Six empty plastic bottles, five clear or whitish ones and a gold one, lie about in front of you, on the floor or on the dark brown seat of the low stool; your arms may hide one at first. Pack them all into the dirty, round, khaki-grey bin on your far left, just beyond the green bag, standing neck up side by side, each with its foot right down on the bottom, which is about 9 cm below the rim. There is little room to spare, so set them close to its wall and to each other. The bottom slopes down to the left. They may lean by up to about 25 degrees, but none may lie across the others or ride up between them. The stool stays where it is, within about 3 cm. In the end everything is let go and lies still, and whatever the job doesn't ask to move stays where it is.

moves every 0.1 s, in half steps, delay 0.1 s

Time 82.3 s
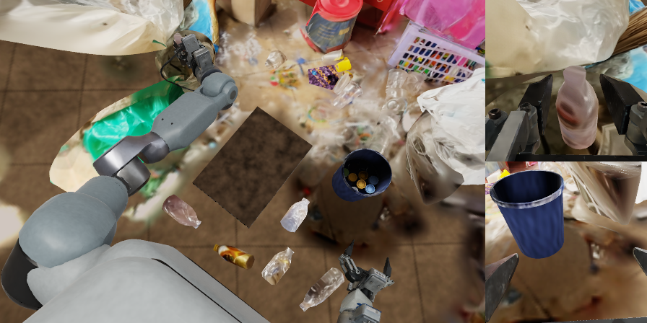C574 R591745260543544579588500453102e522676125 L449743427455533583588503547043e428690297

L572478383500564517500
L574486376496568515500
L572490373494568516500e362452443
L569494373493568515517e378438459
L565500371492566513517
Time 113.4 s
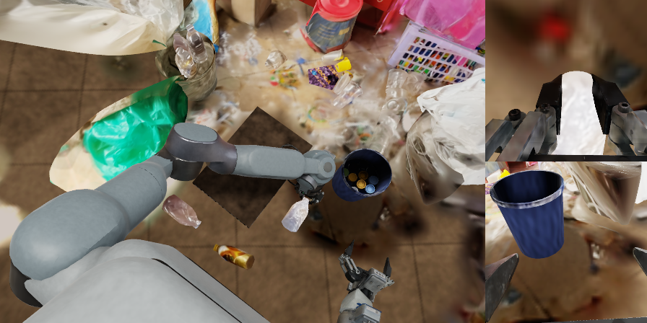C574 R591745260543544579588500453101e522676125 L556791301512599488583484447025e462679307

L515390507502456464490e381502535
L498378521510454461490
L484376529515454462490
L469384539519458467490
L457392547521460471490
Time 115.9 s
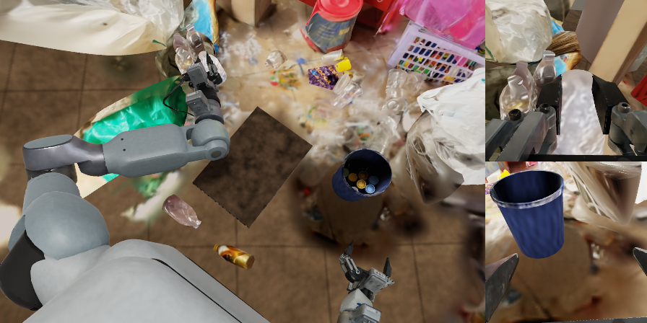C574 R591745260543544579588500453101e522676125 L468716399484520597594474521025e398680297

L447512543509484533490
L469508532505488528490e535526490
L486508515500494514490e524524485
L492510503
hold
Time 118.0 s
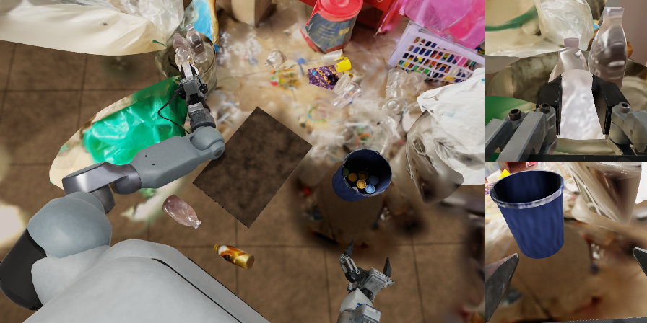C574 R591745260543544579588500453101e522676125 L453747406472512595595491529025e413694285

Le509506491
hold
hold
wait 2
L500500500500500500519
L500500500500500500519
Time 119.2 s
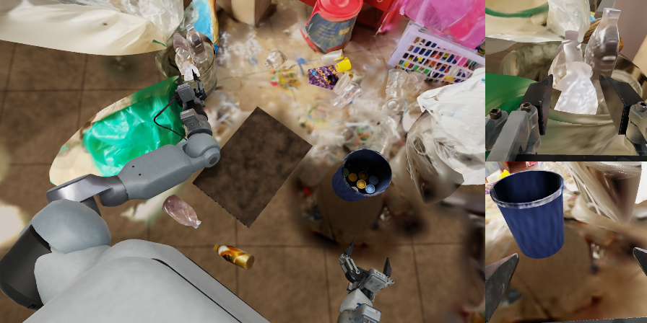C574 R591745260543544579588500453101e522676125 L455744395478523595594477527042e403693276

L511478367463510472518
L511486363459508477512
L511490363458508478500
L509496364456506480500e447464442
L507500365457504484500e457470440
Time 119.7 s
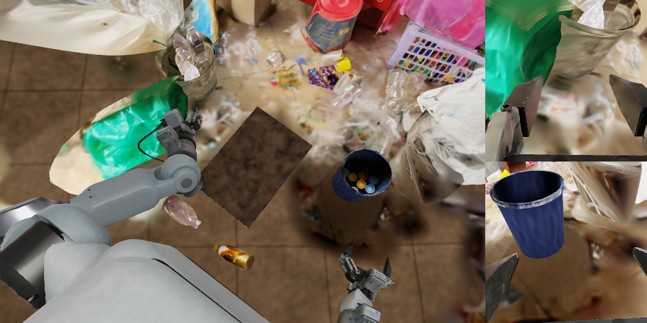C574 R591745260543544579588500453101e522676125 L457744357495563578589468532059e381683261

L507508365457502484500
L509512367455502485500
L505516369454498486500
L506518371454496486500e494492450
L509526371452492487500e505502448
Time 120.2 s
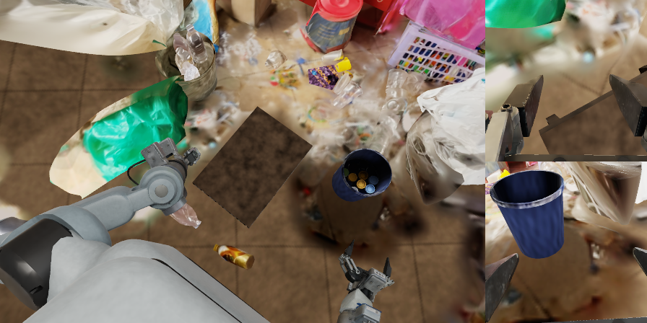C574 R591745260543544579588500453101e522676125 L459749321505590544585473546059e375678249

L509532371450488489500
L514538378450484489500
L516544376450480489500
L519554381450474489500e514510475
L520562383449468490500e515510482
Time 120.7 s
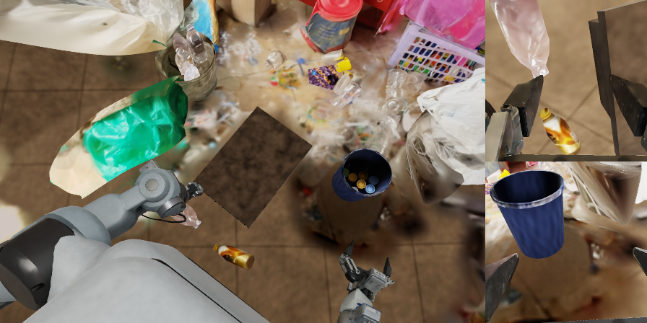C574 R591745260543544579588500453101e522676125 L464760287514599501573489568059e379681238

L523572398449462494500
L531578409450458496500
L533574433458460500500e538530495
L530570452465462503500e529526516
L524558475475472506500
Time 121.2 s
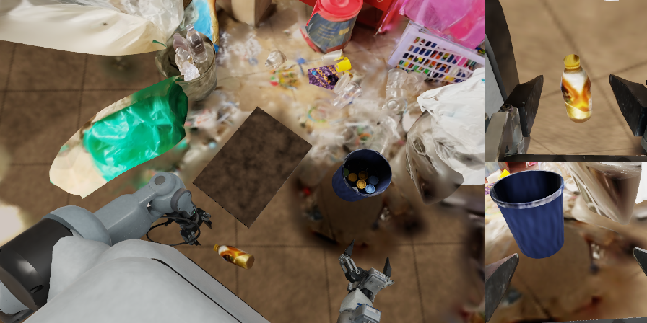C574 R591745260543544579588500453101e522676125 L472775267523593470548516586059e386686234

L520548483480478507500
L514524492490488503500e508510519
L502508496e492498520
L495502503
hold
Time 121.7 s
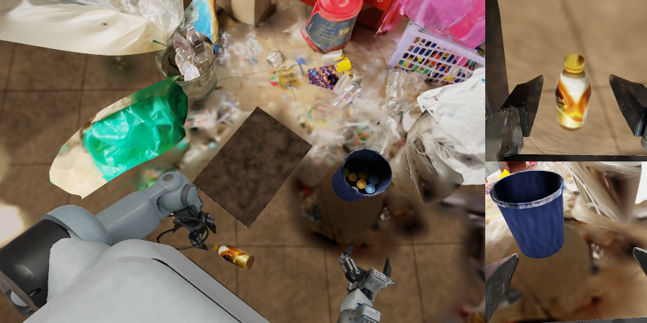C574 R591745260543544579588500453101e522676125 L475783264525590463536527589059e390689237

hold
hold
L506520491500500500487
L513540481500502500487
L514544475498502501490e506508515
L511540480e502504523
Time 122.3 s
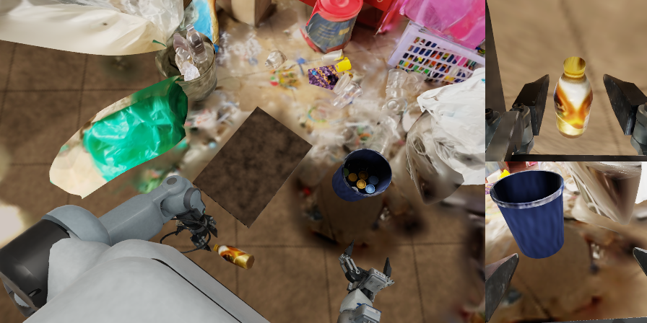C574 R591745260543544579588500453101e522676125 L478789261525589463536527589047e392690237

L504532488
L505526487
L506520491
L504516492
L502510496500502500460e496500515
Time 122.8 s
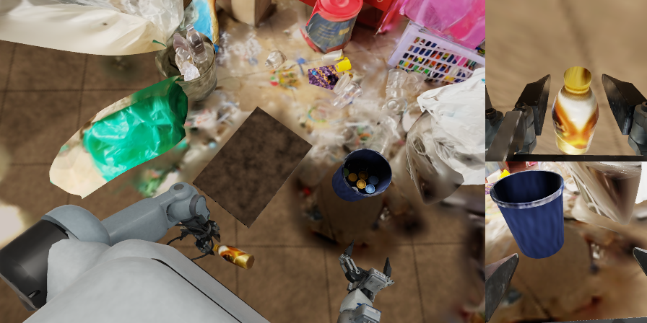C574 R591745260543544579588500453101e522676125 L479795259524590463536527589047e393691239

L503504498500502500460e493498517
L498502501500502500466
L500500500500500500480
L498500501500500500481
L500500500500500500481
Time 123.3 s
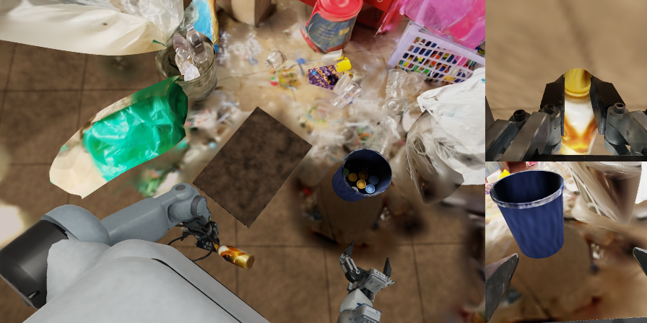C574 R591745260543544579588500453101e522676125 L479796259524589462537527589020e391691242

L486480512504512492490
L474460526510524486490
L459434549517536486490
L455414561520546486490
L459406580523546491490
L462404588527544496490
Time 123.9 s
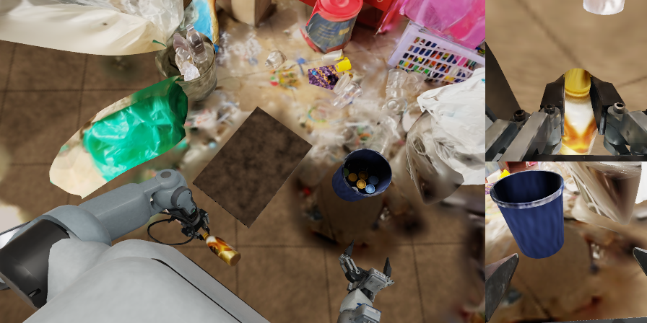C574 R591745260543544579588500453101e522676125 L470782269523591466563513576020e380682252

L468406596529540499490e452436598
L471408601531538502490e458428603
L474412602535534505490
L474412599536530506490
L478414604540526508490e476422573
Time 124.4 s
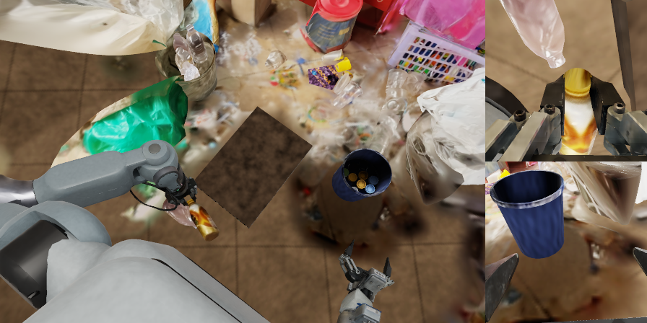C574 R591745260543544579588500453101e522676125 L460757298510599490587496550020e369664275

L480416607543522509490e480414575
L480420607543520509490
L480422607543518509490
L481424609545514508490
L481428609546512509490e494424541
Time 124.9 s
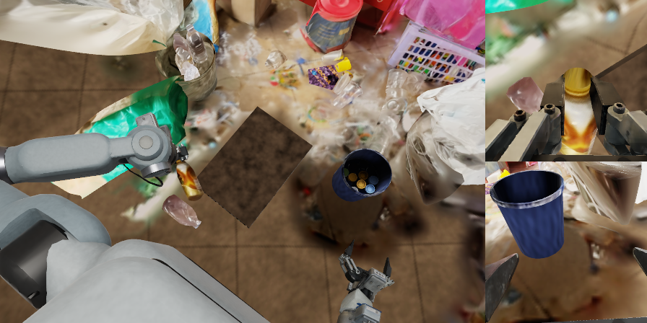C574 R591745260543544579588500453101e522676125 L454737327503596529594487531020e365647289

L480432610549508510490e499436537
L481434611549506510490
L481440611549504510490
L479444615550500511490
L475452618550496511490
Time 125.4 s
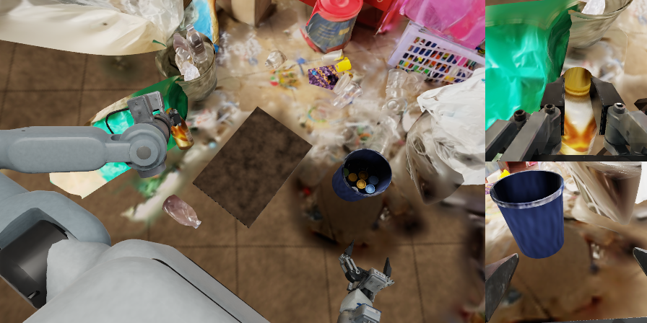C574 R591745260543544579588500453101e522676125 L449719359497572569597485519020e366640294

L477458619550494511490
L472470620549490514490
L472480620549486517490
L472500606542482517490e555616478
L473512593533482516490e564610479
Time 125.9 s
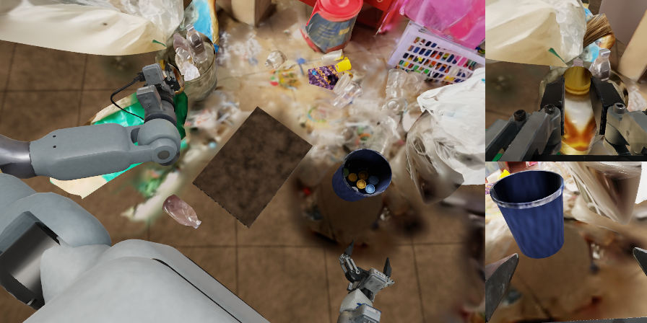C574 R591745260543544579588500453101e522676125 L444709389484532593597488521020e373659291

L475526569522482514490
L479528554514482512490
L488518528506490508490
L493506510e510514493
Le503508490
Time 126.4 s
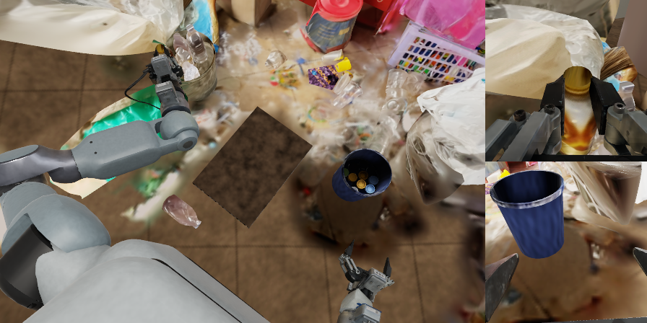C574 R591745260543544579588500453101e522676125 L440713401473519594595493529020e384675289

hold
hold
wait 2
L497522507497500500490
L495542513496500498490
L491552519493500497490
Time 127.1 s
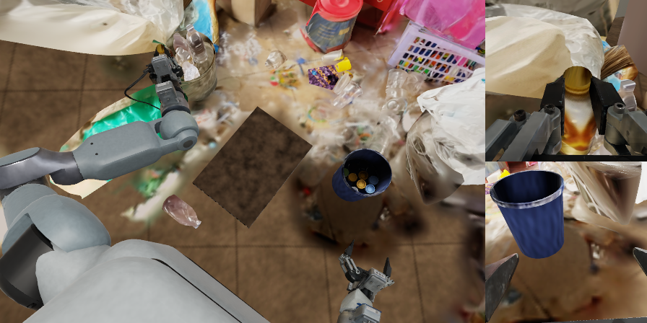C574 R591745260543544579588500453101e522676125 L440717402473521594595493529020e385677288

L493552517493500497490e517524483
L493546517493498497490e519526482
L490548514490498497490
L492542516490500497490
L495538513492500496490
